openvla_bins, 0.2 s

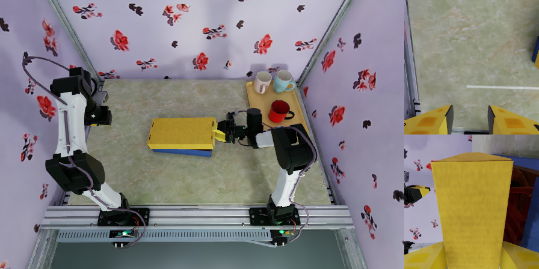R 57 -11 987, -98 0 18, 15 53 84, 40. L -381 -43 847, -5 37 93, 100 0 5, 29. Camera 949, 1 -51 -86

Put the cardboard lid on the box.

128 128 128 128 128 128 101 128 128 128 128 128 128 83
